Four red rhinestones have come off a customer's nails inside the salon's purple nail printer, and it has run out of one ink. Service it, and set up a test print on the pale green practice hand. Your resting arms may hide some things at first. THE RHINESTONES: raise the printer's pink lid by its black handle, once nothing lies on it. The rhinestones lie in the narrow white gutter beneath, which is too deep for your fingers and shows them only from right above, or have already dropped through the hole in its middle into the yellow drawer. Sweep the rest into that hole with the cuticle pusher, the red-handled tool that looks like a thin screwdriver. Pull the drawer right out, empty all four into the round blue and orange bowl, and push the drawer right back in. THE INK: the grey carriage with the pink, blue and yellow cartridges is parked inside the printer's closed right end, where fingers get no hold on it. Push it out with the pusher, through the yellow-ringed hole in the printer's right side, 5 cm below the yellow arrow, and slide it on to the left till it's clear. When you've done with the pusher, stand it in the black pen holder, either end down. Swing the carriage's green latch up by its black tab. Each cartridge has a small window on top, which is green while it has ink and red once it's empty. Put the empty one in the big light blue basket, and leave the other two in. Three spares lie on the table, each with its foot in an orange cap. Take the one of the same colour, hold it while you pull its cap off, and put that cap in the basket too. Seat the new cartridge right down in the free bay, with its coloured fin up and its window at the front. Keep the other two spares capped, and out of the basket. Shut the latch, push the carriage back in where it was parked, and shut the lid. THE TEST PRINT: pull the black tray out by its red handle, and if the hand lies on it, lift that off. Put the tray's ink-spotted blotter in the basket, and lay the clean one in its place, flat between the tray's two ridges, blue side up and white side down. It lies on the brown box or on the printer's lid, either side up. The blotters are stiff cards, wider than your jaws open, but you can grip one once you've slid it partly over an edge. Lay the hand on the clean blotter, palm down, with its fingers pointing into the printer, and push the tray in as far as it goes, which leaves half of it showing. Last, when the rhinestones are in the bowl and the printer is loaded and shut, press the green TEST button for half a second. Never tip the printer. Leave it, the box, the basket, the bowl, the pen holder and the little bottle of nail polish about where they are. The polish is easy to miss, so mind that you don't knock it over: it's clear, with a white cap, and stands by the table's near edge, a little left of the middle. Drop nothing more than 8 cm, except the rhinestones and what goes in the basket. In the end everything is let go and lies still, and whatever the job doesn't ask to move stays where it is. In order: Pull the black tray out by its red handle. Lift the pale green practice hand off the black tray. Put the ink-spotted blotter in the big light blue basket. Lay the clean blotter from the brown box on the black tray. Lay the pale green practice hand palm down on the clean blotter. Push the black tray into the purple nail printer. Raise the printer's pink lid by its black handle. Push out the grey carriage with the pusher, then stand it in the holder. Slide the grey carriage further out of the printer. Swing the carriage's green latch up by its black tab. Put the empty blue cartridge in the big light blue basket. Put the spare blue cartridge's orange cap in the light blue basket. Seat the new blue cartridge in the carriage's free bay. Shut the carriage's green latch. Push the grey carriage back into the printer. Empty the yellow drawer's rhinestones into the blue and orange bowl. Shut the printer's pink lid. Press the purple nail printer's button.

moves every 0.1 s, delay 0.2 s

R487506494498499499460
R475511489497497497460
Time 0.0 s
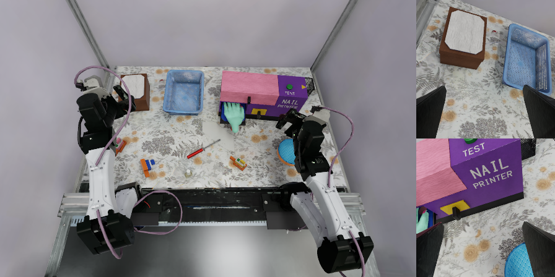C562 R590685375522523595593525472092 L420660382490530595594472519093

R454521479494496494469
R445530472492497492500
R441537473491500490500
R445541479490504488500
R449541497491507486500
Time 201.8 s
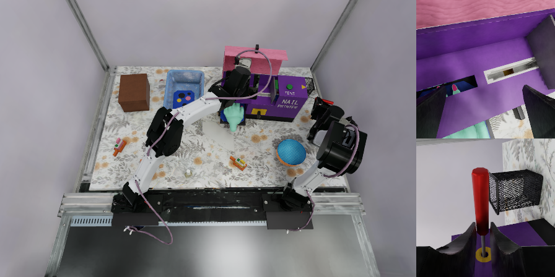C562 R629700414542525587495597475014 L547684423542544579591480463092

R488501512500487499490
R488501510500488499490
R488501509500489499490
R487501509500490499490
R486501509500489499490
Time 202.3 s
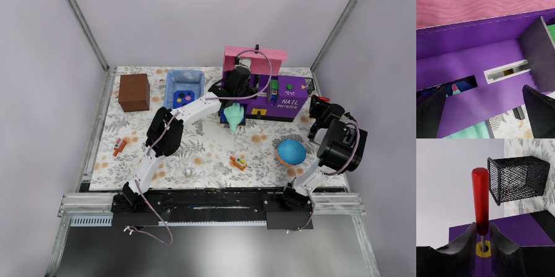C562 R625700417534524591497597475014 L547684423542544579591480463092

R484501509500489499490
R481501510500488499490
R483501509500489499490
R486500509500490499490
R489500508500491499490
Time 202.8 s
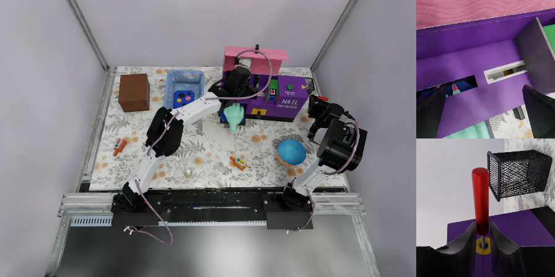C562 R623700417530524592498597475014 L547684423542544579591480463092

R490500507500492499490
R491500507500492499490
R491501507500492499490
R491500507500492499490
R491501507500492499490
R491501507500492499490
R491500507500492499490
R491500506500492499490
R492500506500493499490
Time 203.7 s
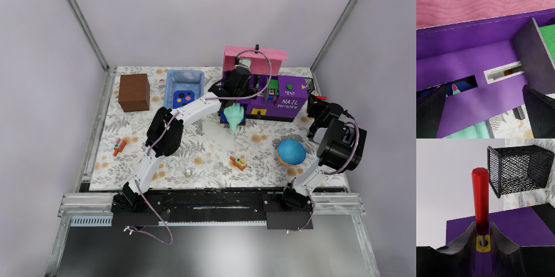C562 R622700418529525593498597475014 L547684423542544579591480463092

R492500506500493499490
R492501506500493499490
R492500506500493499490
R498500503500497499490
R505500501500500499490
R511499497500504499490
R517499493500508499490
R523498489500512499490
R528498484500516499490
R533497480500519499490
R536497477500520499490
R539497475500520499490
R540497475500520498490
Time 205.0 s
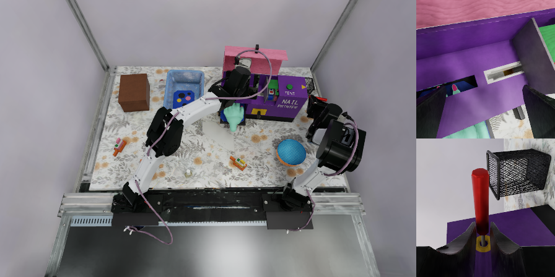C562 R623700416534525591496597475014 L547684423542544579591480463092

R540497475500519498490
R538497476500518499490
R535497476500518499490
R533498475500518499490
R531499474500518499490
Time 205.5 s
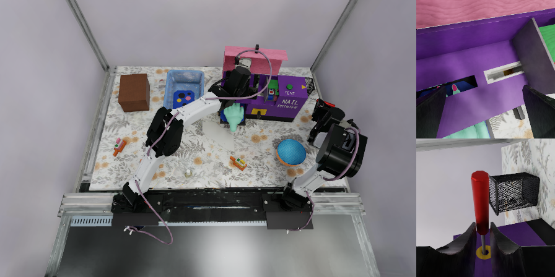C562 R631700411547525585493597476014 L547684423542544579591480463092

R532499473500519499490
R529499472500520499490
R524499473500521499490
R521499478500518498490
R517500480499518498490
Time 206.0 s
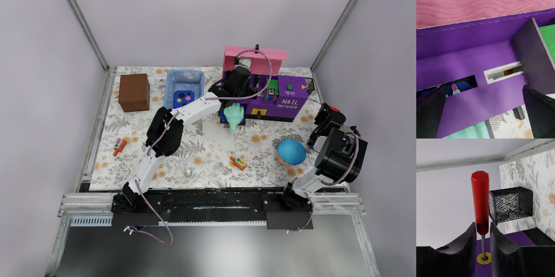C562 R635700405557525578489597477014 L547684423542544579591480463092

R512503483499516499490
R511504485499514499490
R514504483499514499490
R516504482498514499490
R516503481498514499490
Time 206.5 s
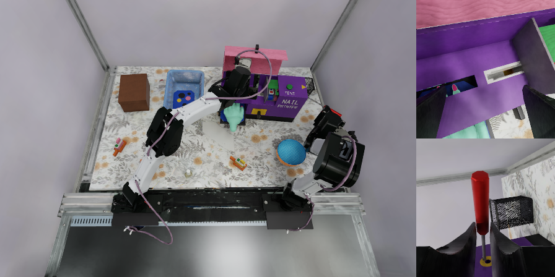C562 R636699401566524571487597479014 L547684423542544579591480463092

R514502481499513499490
R514504484498511499490
R514507486497509500490
R513507489497508499490
R513506490497507499490
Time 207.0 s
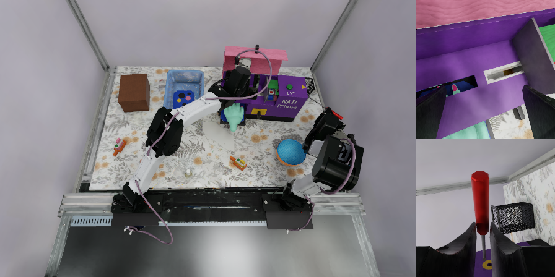C562 R637698398571523567486597481014 L547684423542544579591480463092

R513506490497507499490
R512506490497507499490
R512506490497507499490
R512506490497507499490
R512506491497507499490
R512506491497507499490
R511505492497506499490
R510505493497505500490
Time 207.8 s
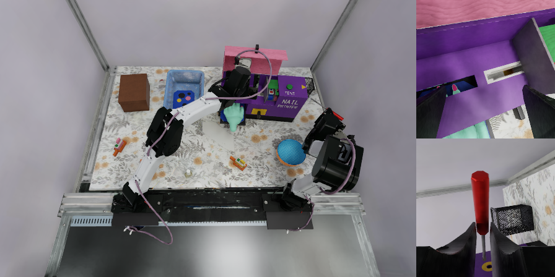C562 R638698397572523565486597481014 L547684423542544579591480463092

R509506493497505500490
R509506493497504500490
R509506493497504500490
R509506493497504500490
R508506493497504500490
R508505493497504500490
R507505494497504500490
R507505494497504500490
R508506494497504500490
R508506494497504500490
R507506494497503500490
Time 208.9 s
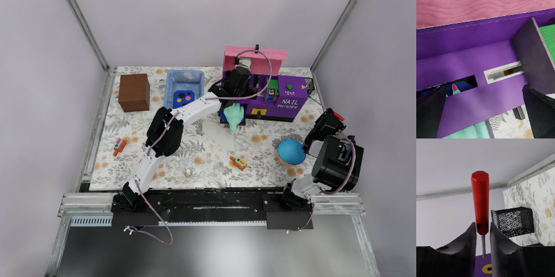C562 R639698397573523564486597481014 L547684423542544579591480463092

R507506495497503500490
R507506495497503500490
R506506495497503500490
R506506495497503500490
R506506495497503500490
R509496498492500495490 L488497490500501502489
R511487501487497489490 L475494481499502505489
R512472508479492482490 L456488468499504509492
R513457516475488476490 L445465460501507508500
R510454523472483472490 L434459454501510509500
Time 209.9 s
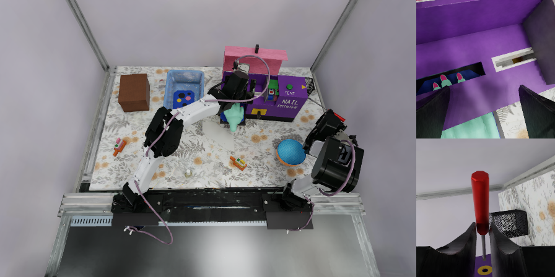C562 R640698396574524563490596475013 L543691419540550577591484463082

R506462525469480471490 L428462454500512509500
R501476528468478470490 L423477454498514510500
R497483531469475470490 L421494452495517513500
R495485535471473469490 L420506448493520515500
R494487538472472469490 L421510446491522515500
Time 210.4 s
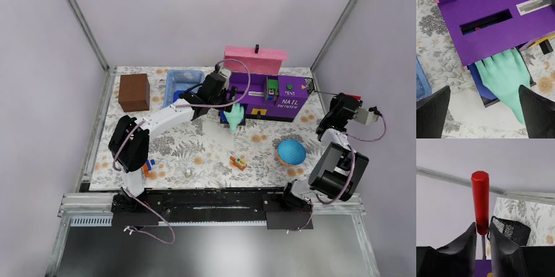C562 R644679404569515571528585455013 L518682402541556572588494454082

R492487539474471469490 L422511443491523515500
R490487539477470468490 L423510441490524514500
R486490539482468469490 L423512439490525515500
R483494539485466469490 L423514437489525515500
R479498539489464470490 L423517435488526515500
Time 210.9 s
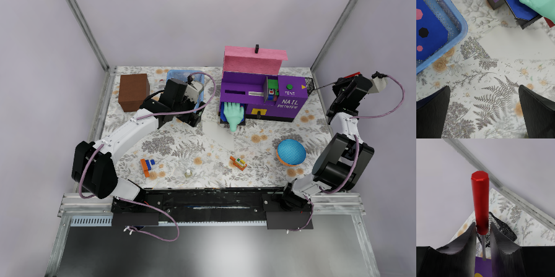C562 R642670417550514586569554451014 L488685384543570558578503438082

R477497539492462471490 L424519432487526515500
R474497540495461472490 L426523430487527512500
R473496541497460472490 L429525427488527510500
R475500541499462475490 L435527426490526507500
R475505541499464479490 L441527426492527504500
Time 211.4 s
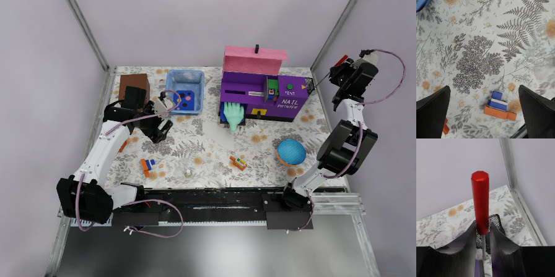C562 R637668431517512598595523481014 L456690366538582542564510424082

R476512538500469484490 L464532440494525500500
R477516537501473487490 L484537454495523497500
R479516531501477490490 L507535472497520495500
R483513528501480492490 L516528486499514494500
R488507518501485495490 L515515495501508494500
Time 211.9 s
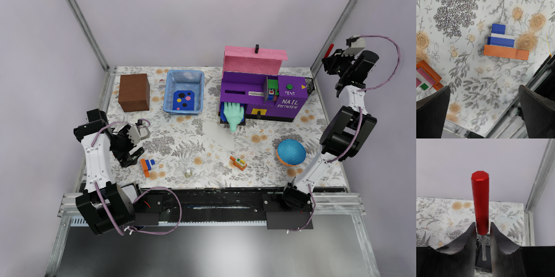C562 R631670446485511598599502515014 L434703345536589528549507413082

R491503509501490497490 L512505500502504495500
R493502503500493498490 L510499500502503495500
R494501502500495499490 L510498498501502495500
R495501502500496499490 L511498496499502494500
R496501503500496499490 L511498495499501494500
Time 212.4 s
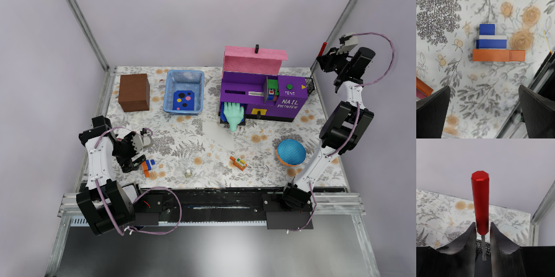C562 R628672451474511596596497527014 L436709344538589525542508410082

R496501503500496499490 L511498495498501494500
R496501503500496499490 L511498495498501494500
R496501503500497500490 L511498495498501494500
R496501503500497500490 L511498495498501494500
R497501502 L511498494498501494500
R497502502 L510499495499501495500
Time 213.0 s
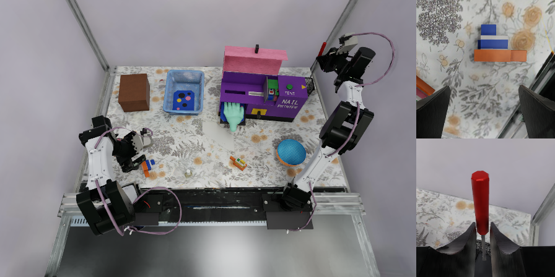C562 R628672451473511596596496528014 L436709344538589526542508409082

R497502502 L508499494498501496500
R497502503 L506500494498500496500
R497502503 L506500494498500497500
R498502503 L505500494498500497500
R497502503 L505500494498501497500
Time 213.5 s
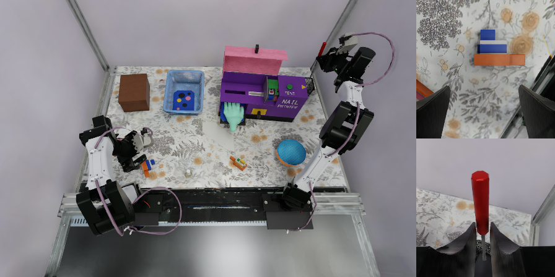C562 R628672451473511596596496528014 L437709344540588526541508409082

R498502502 L505500494498500497500
R498502502 L505500493497500498500
R498502503 L505500493497500498500
R498502503 L504500493497500498500
R498502503 L504500493497500498500
R498502503 L504500493497500498500
R498502503 L504500493497500498500
R498502502 L504500493497500498500
R498503501 L504500493497500498500
R498502500 L503500494498500498500
L503500496
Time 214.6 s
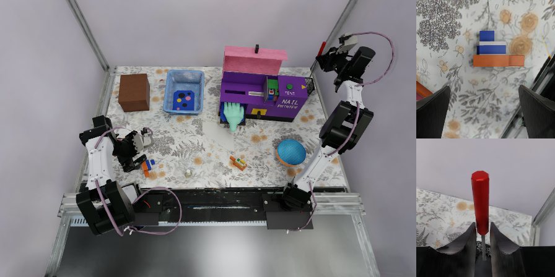C562 R627672452471510595596496529014 L438708344541588526541508409082

L502500498
L502500499
hold
R499512501499499499490
R499524501498500499490
R499535502
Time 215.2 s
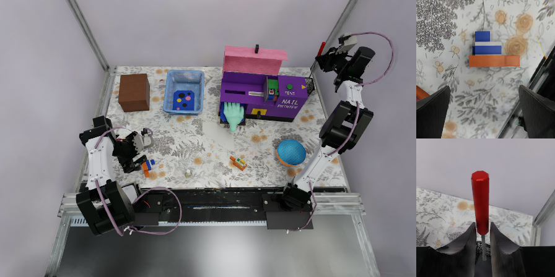C562 R627672452471510595595496530014 L438708343542587524541506409082

R499543502497500500490
R501546502497500499490
R502543502497501498490
R502536501497501497490
R501532501497501497490
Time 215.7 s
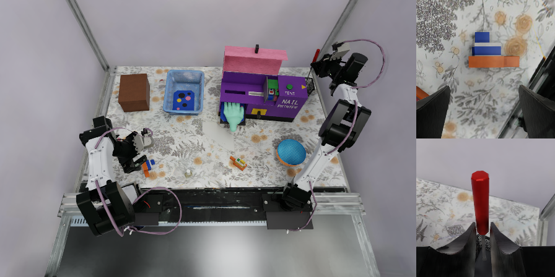C562 R626684453470515594595498531014 L438708343542587525541506409082

R502530501497501497490
R503532500495502497490
R503534499495502497490
R503532498494503497490
R503530497494503498490
